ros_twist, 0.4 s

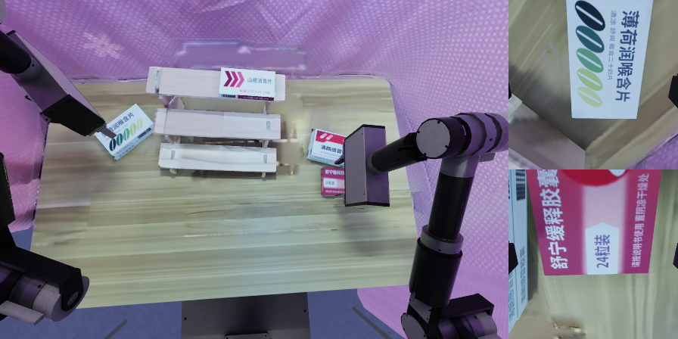R 397 -247 57, 0 0 -100, -99 11 0, 82. L 529 310 139, -1 1 -100, 75 66 0, 81. Camera 309 -3 595, 21 -5 -98, -4 -100 5

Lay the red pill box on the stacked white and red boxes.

right_twist: {linear: {x: -0.004, y: 0.000, z: -0.079}, angular: {x: 0.00, y: 0.00, z: 0.06}}
right_gripper: {position: 0.082}
left_twist: {linear: {x: 0.000, y: 0.000, z: 0.000}, angular: {x: 0.00, y: 0.00, z: 0.00}}
left_gripper: {position: 0.082}
